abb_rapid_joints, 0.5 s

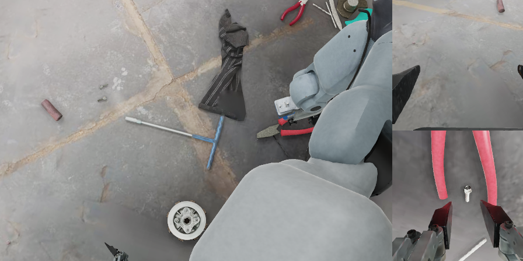R joints -33 14 -76 99 49 -39 6, 57 -475 59, -17 -20 -96, 78 -63 0, 33. L joints 113 -75 -30 -122 -10 15 1, 304 211 234, 81 -12 -58, -14 -99 1, 101. Camera 109 41 1453, 14 -19 -97, -81 -59 0
T_ROB_R: MoveAbsJ [-33.0,13.9,-76.1,98.9,48.8,-38.8,5.9], vmax, fine, tool0;
T_ROB_R: g_MoveTo 33.3;
T_ROB_L: MoveAbsJ [113.5,-75.4,-30.3,-122.3,-10.0,15.3,0.6], vmax, fine, tool0;
T_ROB_L: g_MoveTo 101.4;

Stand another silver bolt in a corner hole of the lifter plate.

T_ROB_R: MoveAbsJ [-28.5,14.8,-81.7,97.7,50.7,-37.6,6.9], vmax, fine, tool0;
